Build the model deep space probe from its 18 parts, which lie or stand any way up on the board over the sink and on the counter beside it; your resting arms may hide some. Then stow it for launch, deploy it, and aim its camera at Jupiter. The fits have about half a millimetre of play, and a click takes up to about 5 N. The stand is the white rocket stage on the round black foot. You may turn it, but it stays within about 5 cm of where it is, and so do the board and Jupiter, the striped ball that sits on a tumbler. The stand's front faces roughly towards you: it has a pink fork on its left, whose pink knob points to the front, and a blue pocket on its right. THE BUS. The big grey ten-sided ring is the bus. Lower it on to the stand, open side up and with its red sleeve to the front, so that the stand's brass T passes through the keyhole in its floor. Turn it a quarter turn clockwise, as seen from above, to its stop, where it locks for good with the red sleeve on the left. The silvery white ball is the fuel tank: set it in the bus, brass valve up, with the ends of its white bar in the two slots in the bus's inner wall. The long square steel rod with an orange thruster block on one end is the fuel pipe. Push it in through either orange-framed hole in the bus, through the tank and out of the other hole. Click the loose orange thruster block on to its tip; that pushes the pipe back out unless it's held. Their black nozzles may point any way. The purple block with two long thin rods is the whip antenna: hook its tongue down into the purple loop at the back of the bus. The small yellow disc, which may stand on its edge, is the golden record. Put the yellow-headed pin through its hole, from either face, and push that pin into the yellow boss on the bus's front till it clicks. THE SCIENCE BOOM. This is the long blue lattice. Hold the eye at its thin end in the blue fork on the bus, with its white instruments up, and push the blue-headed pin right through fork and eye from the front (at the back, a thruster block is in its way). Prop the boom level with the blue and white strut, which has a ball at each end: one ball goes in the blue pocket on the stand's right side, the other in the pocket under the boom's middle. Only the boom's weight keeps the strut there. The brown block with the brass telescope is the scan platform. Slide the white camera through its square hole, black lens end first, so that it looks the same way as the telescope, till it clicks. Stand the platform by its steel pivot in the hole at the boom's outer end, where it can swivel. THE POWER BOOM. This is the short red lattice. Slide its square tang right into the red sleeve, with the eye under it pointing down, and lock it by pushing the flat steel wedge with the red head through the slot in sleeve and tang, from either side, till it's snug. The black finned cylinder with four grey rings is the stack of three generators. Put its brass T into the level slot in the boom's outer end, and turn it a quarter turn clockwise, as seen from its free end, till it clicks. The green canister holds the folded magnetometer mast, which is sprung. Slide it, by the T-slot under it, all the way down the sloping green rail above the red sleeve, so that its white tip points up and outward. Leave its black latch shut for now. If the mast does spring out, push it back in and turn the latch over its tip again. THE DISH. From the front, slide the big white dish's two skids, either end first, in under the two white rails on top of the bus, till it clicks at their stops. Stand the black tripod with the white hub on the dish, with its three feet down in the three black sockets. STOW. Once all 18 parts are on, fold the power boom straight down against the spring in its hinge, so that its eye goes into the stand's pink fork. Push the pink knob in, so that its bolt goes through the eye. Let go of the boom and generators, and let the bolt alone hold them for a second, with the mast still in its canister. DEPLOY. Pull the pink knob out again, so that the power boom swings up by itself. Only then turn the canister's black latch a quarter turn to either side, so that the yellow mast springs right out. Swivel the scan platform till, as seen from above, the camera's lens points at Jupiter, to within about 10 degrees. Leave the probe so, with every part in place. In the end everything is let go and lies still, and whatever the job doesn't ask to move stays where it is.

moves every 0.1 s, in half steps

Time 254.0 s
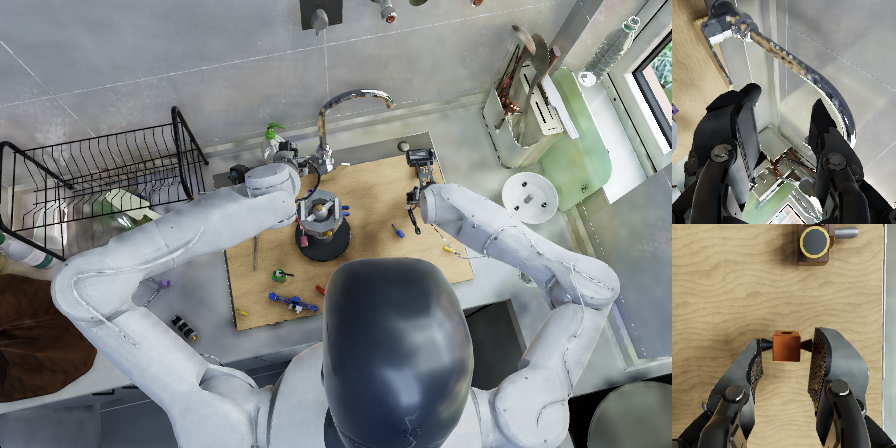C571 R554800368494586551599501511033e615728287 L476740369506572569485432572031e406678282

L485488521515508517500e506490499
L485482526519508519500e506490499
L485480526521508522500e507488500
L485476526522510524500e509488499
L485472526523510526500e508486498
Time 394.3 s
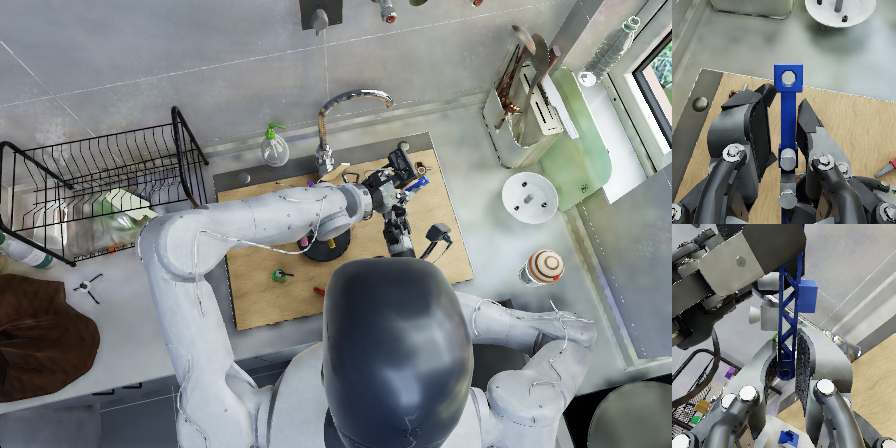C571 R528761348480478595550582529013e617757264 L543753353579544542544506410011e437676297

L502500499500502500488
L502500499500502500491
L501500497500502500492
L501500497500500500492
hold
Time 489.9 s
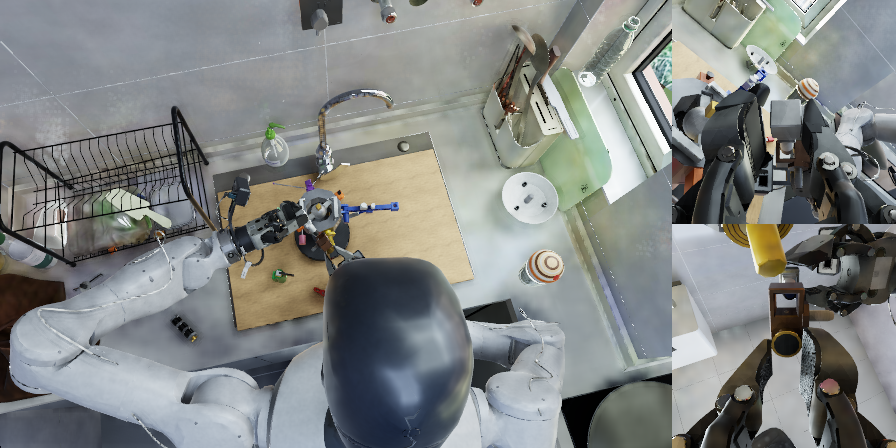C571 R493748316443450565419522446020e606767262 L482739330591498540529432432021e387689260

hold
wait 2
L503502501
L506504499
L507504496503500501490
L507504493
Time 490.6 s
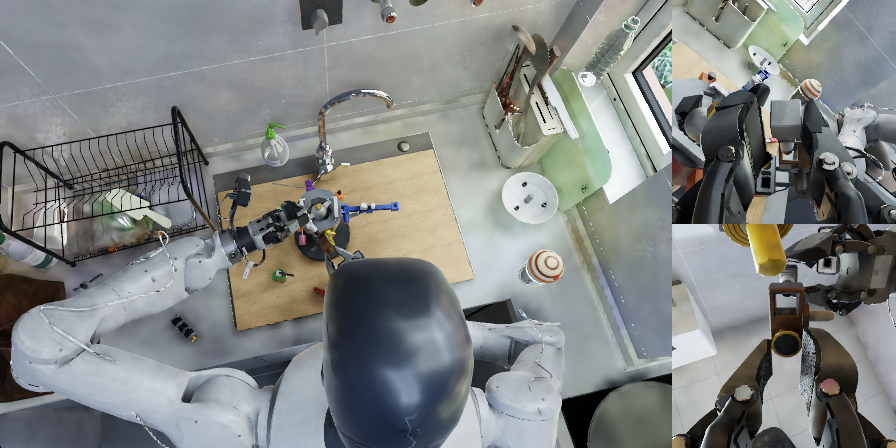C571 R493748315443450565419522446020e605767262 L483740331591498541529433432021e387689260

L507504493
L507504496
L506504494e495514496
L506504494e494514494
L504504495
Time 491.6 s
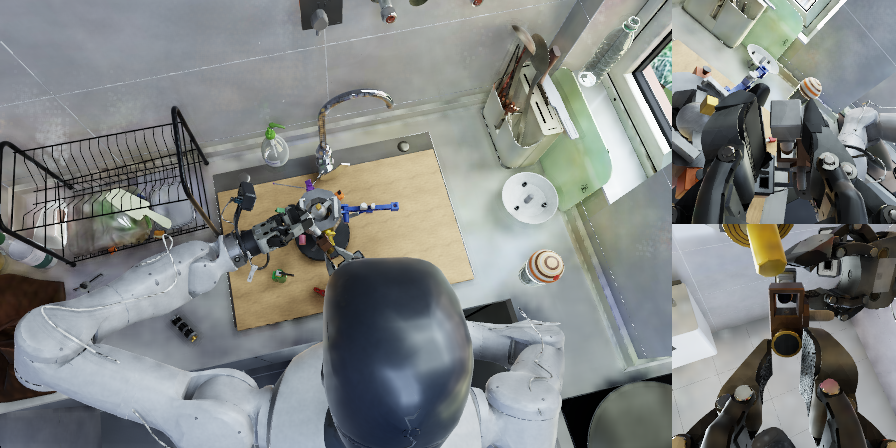C571 R493748315443450565419522446020e605767262 L485741329591498541529433432021e386691260

L504506495
L502504496e496510493
Le496510493
hold
hold
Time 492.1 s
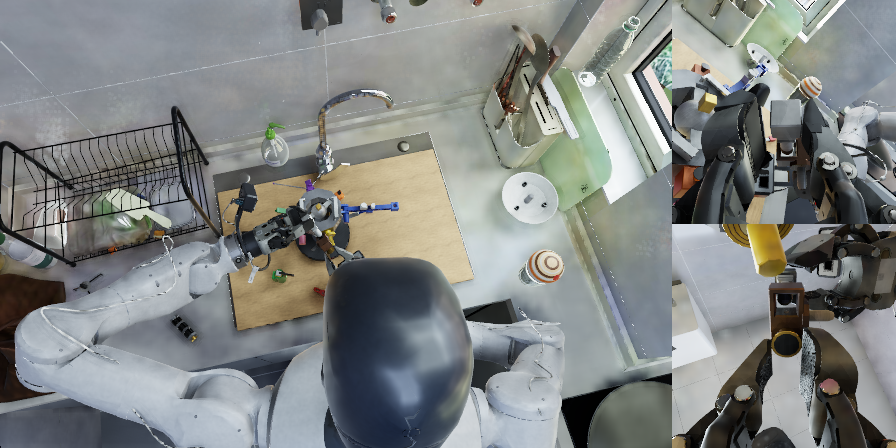C571 R493748315443450565419522446019e605767262 L485742329591498541529433432021e386693260

hold
L504504495
L506506494500502500490
L506506494
L504504495
L504506495
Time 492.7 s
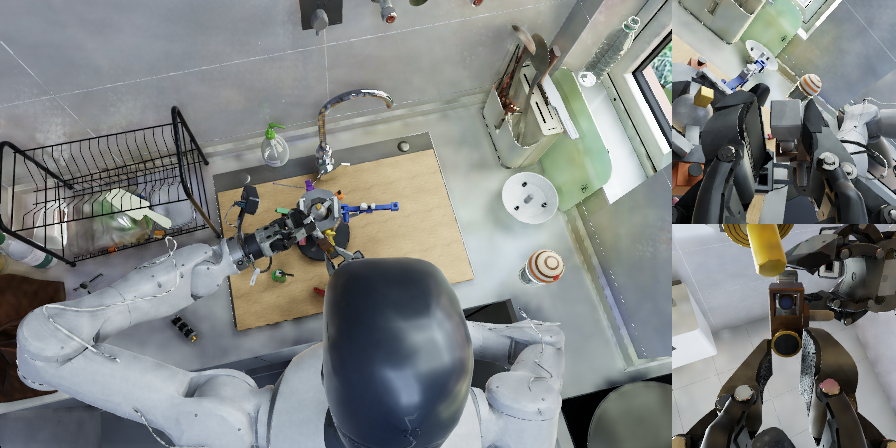C571 R493748315443450565419522446019e605767262 L486744328591498541529433432021e386693261

L505504497
L505504497
L504504495
L506504494
L506504494
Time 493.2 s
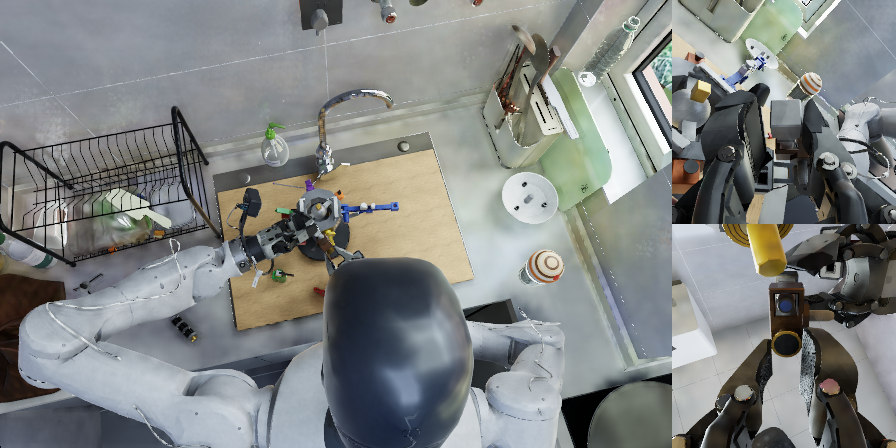C571 R493748315443450565419522446019e605767262 L487745327591498541529433432021e386693262

L506504494
L504504495
L505504497e497510499
L507504496e497510499
L504504495
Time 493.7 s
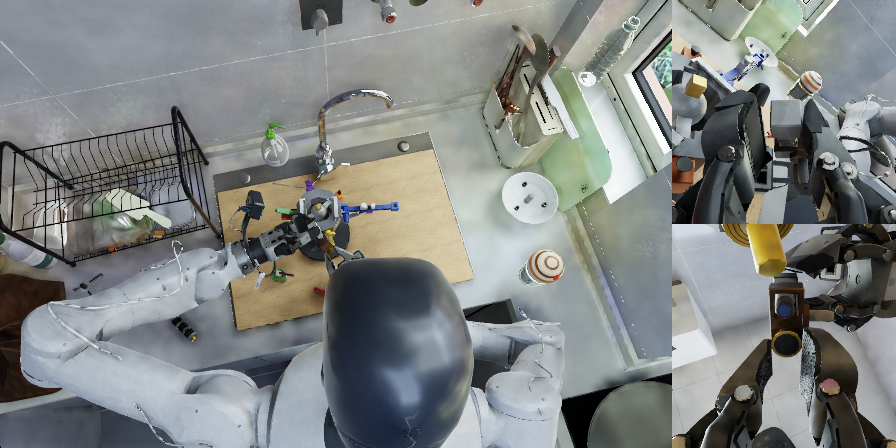C571 R493748315443450565419522446019e605767262 L488746326591498540529433431021e386695262

L502502496
hold
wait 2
L502498499500502500514
L502500499500502500509
L500500500500500500506
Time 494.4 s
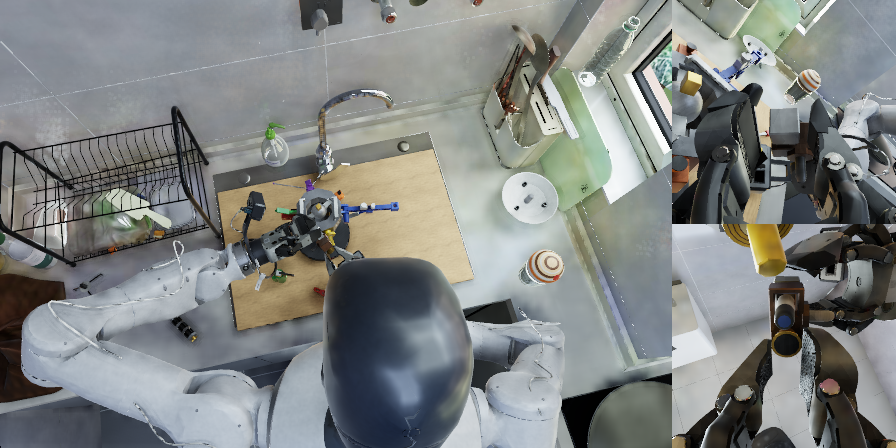C571 R493748315443450565419522446019e605767262 L489746325592498540528433431029e386695262

hold
hold
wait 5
L485500495
L469500488
L456502482
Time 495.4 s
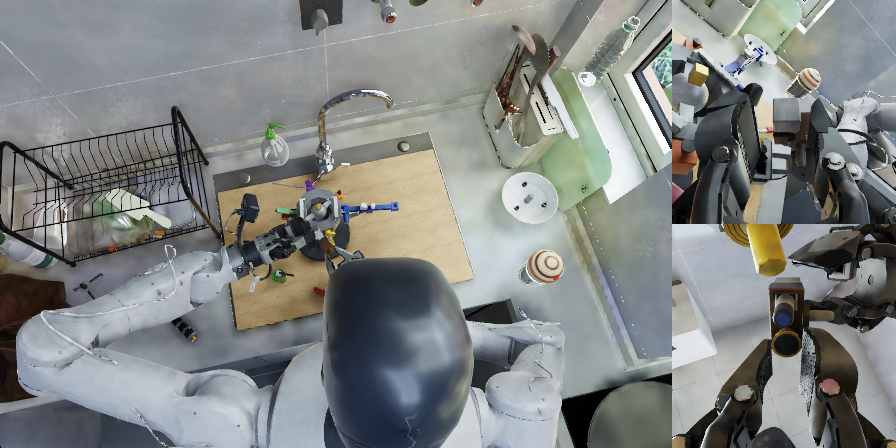C571 R493748315443450565419522446019e605767262 L484746324592498540528433431029e384696258

L450502479
L468500489
L488498500
hold
hold
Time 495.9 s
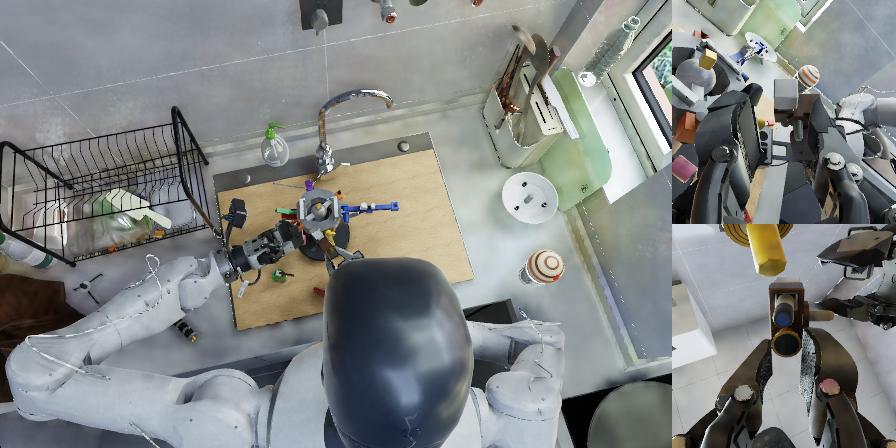C571 R493748315443450565419522446019e605767262 L479746322592498540528433431029e381699249

hold
L502492503495504508471
L504482507490506514471
L507468512489506516485
L510466513487506520500
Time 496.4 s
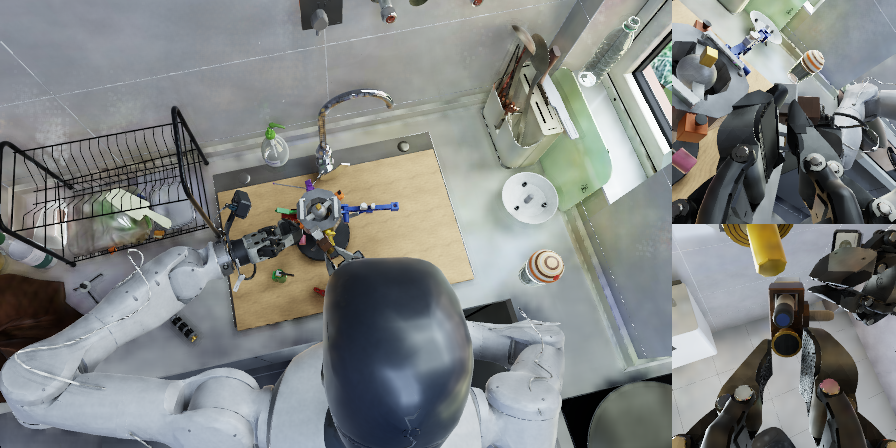C571 R493748315443450565419522446019e605767262 L480744323593512536534430437000e381697247

L513466513486508523500
L513468513482512525500
L515488517479514531500
L515504521479514534500e537426560
L514514515483512529500e535446553
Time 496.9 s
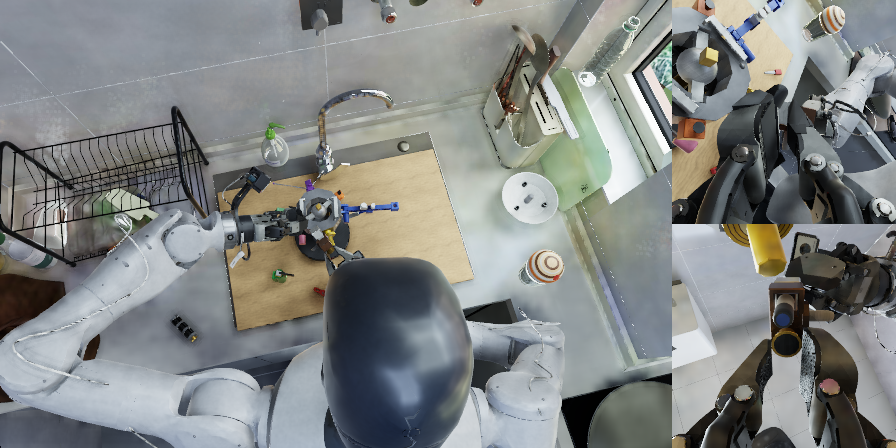C571 R493748315443450565419522446019e605767262 L482741326589539523545429445000e386684254

L515516512486510523500
L507512507491506512500
L502504503
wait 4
L505502497
L507504496
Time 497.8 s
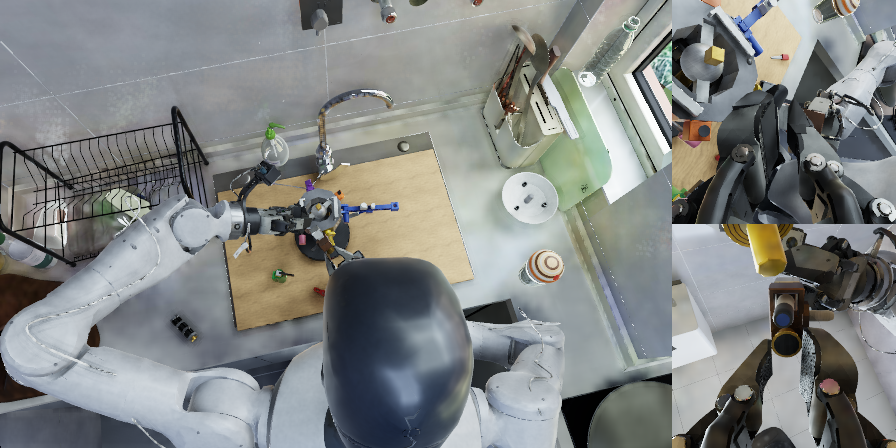C571 R493748315443450565419522446019e605767262 L484743327586548516549430448000e390679260

L507506493
L507508493
L506508494499500498500
L504506495
L504506495
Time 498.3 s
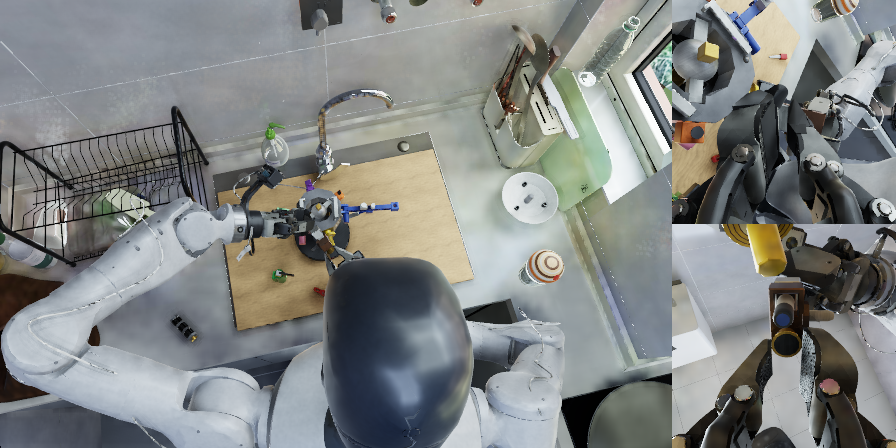C571 R493748315443450565419522446019e605767262 L485745326586548516548429448000e390679260

L506506494
L506506494
L506508494
L504508495
L503506493
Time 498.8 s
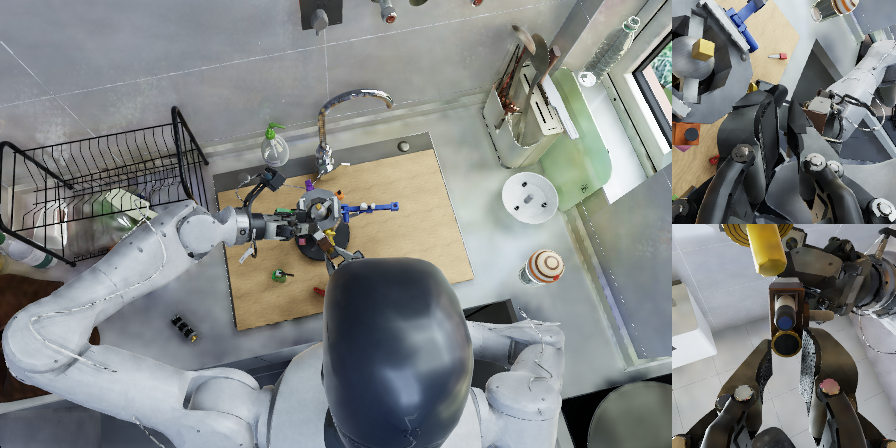C571 R493748315443450565419522446019e605767262 L487746325587547516548429448000e391679261

L504506495
L504506495
L504506495
L504506495
L503506493
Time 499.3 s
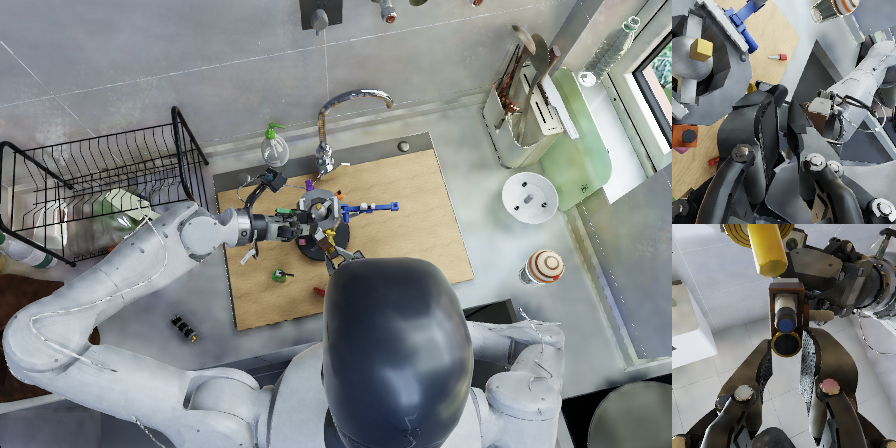C571 R493748315443450565419522446019e605767261 L487746325587547517548429448000e391679261

L503506493
L501506494
L501504494
L503504493
L501504494
L501504494
L503504493
L503504493
L501504494
L501504494
L503504493
L503504493
L501504494
L501506494
L501508494501502502500
L503508493
L503508493
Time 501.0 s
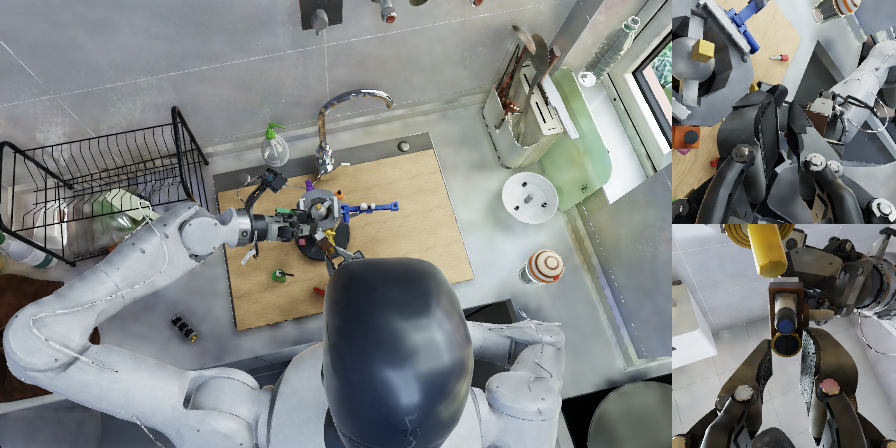C571 R493748316443450565419522446019e606767261 L487747326586547517549430447000e391679261

L505506492
L505506492
L502506492
L502506492
L504506491
L504506491
L502506492
L504504491
L504504491
L504506491
L504506491
L502504492
L504504491
L505508492497504499500
L505508492493504497500
L504510491494504499500
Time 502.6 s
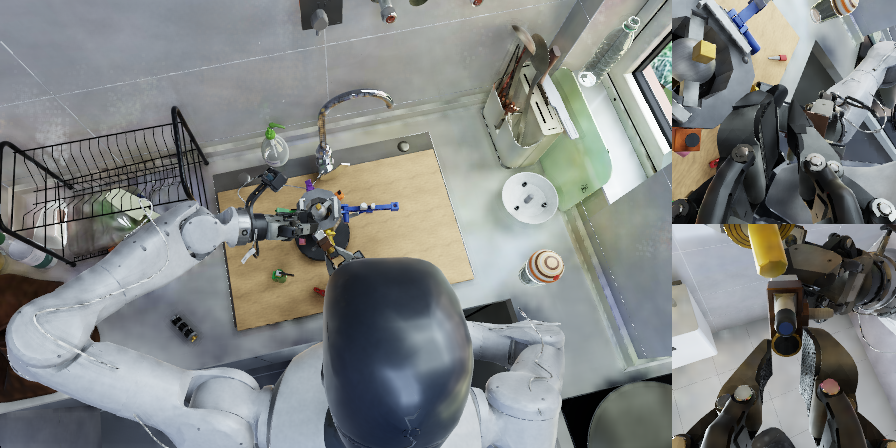C571 R493748316443450565419522446020e606767261 L487747326587546516547429448000e391679262

L505510490
L505508490
L504506488
L504506488
L504506488
L504506488
L504506488
L504506488
L504506488
L504506488
L504506488
L504506488
L504506488
L504506488
L494498494
L484488501499506498500
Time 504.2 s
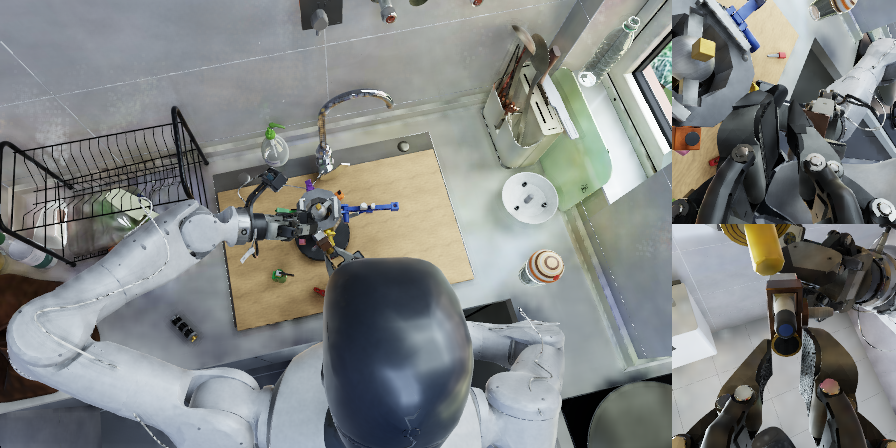C571 R493748315443449565419522446020e605767261 L487747325588546514546428448000e391679262

L469482500
R502504503 L457480503
R502506503 L473484502
R501506502 L490492504
R501506502
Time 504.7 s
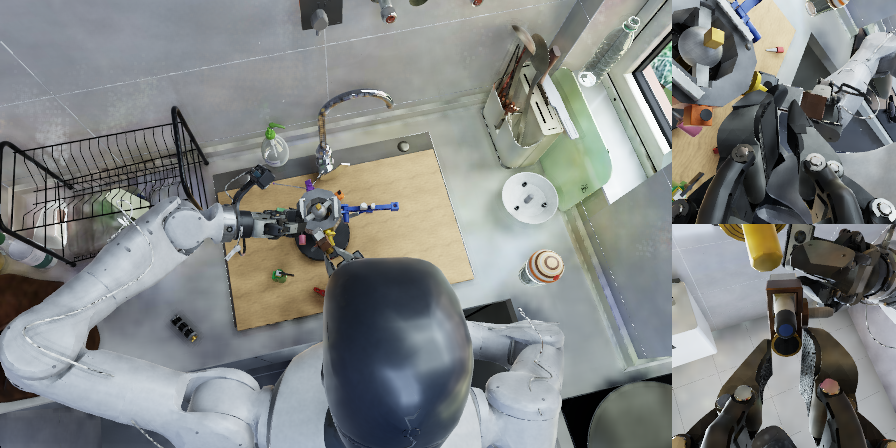C571 R493747315443449565419522446020e605767262 L481744325588546513545428447000e389680259

R501506502
R502506503
R502506503
R501504502
R501504502
R501504502
R501504502
R501504502
R501504502
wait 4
L515496509496498509500
L529492517493498519500
L552482527491498527500
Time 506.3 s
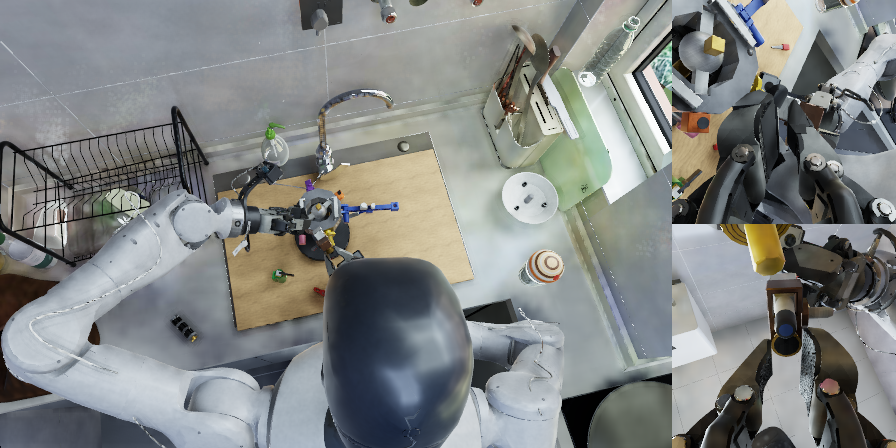C571 R493748315443449565419522446019e605767262 L485743328583555512553430452000e394675263

L561480535490496534500
L571484539489500540500
L576490543487500541500e605448571
L580506547486498542500e616468577
L585516546485498540500
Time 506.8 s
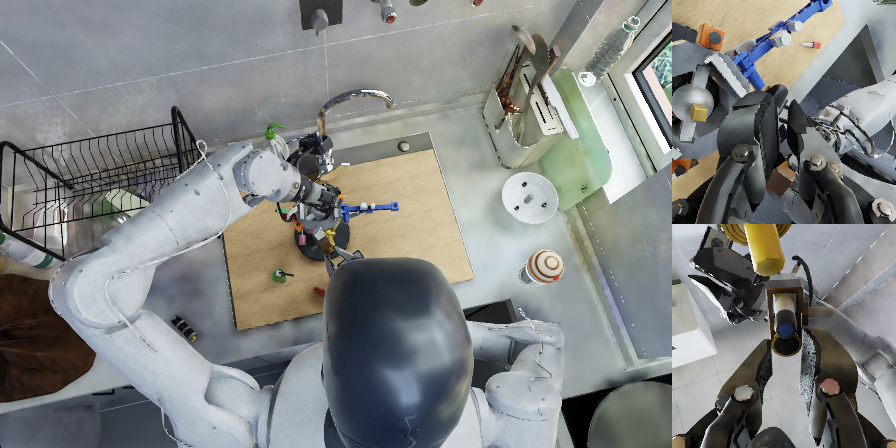C571 R493748315443450565419522446019e605767262 L502742338557582506577449463000e419662279

L581528544485500537500
L576534543486500534500
L561532535489500528500
L552524527492500521500e584536540
L528512515496498509500e540526522
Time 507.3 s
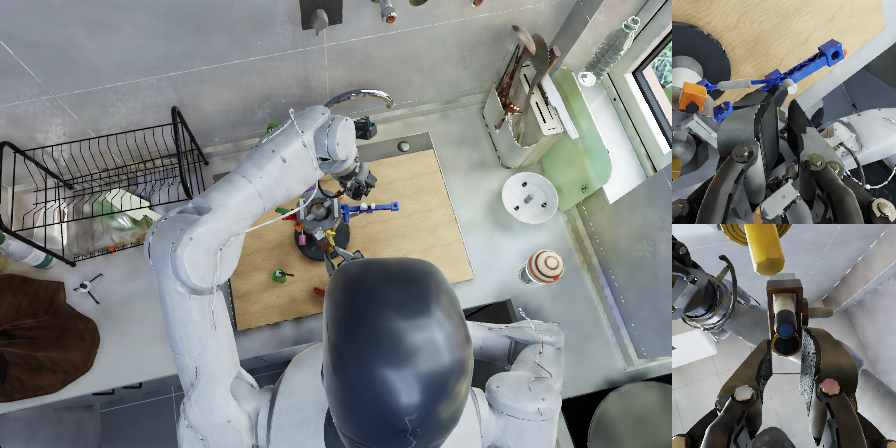C571 R493748315443450565419522446019e605767262 L516749346533594496589467468000e447665292

L515504505
L504500502
hold
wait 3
R514500501504500488490
R527500502508500479490
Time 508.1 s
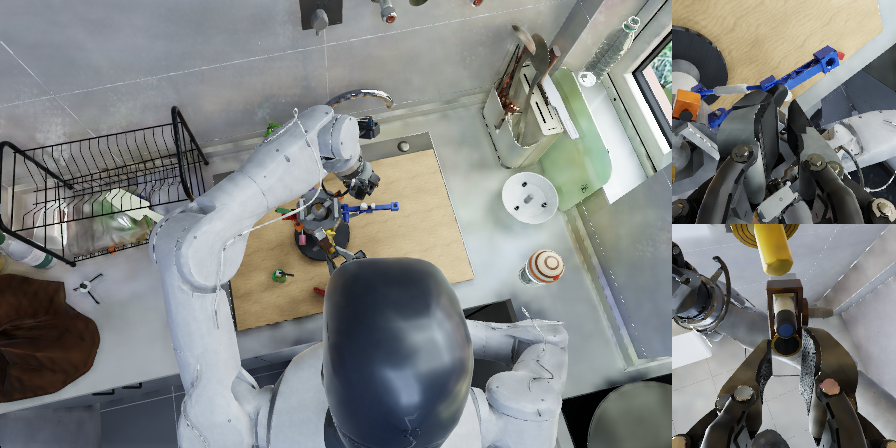C571 R494749316441452565420527447019e609765261 L517749347534594497589467468000e448666293

R546496502517500466490e573452488
R555496501520498457490e585440478
R568498507520502452490
R568496507520502452490
R566494511523500453490
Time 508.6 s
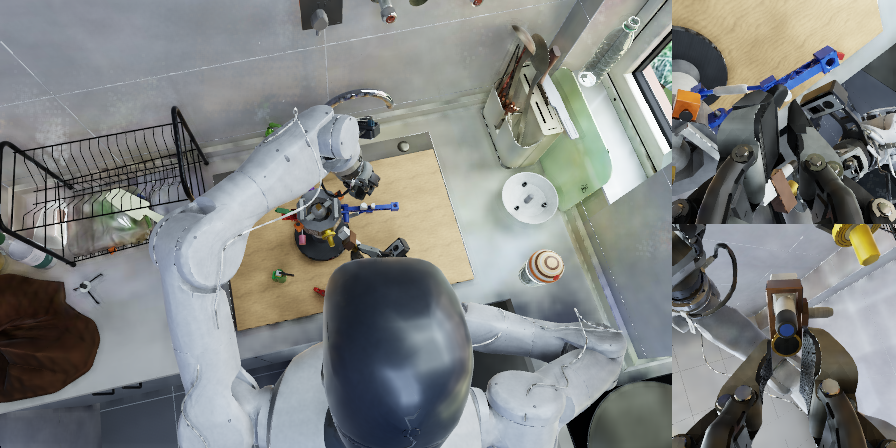C571 R508749316424469557439564453019e628748257 L517749347534594497589467468000e448666293

R564496517524500452490
R562494532528504454490
R562490547532506457490
R557490559532506457490
R557492566533506458490
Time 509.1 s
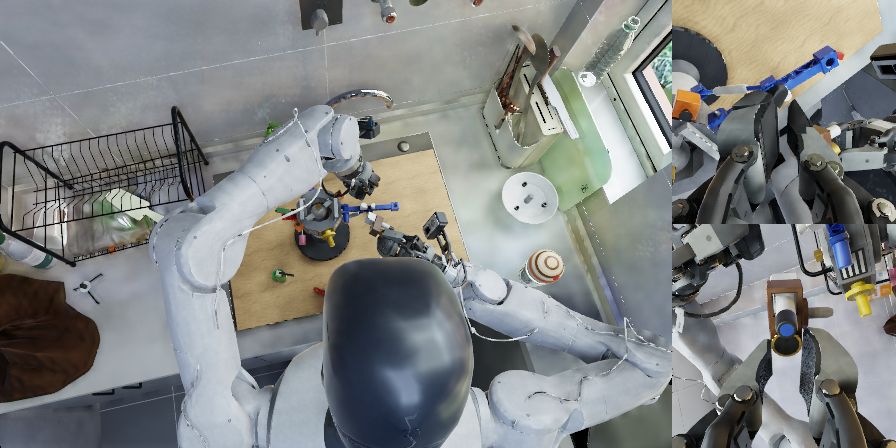C571 R522750325417488554470592474019e638732252 L517749347534594497589467468000e448666293

R554490568534506460490
R552490565534506460490
R543488554528504469490
R536490543522504475490
R519494523512502485490
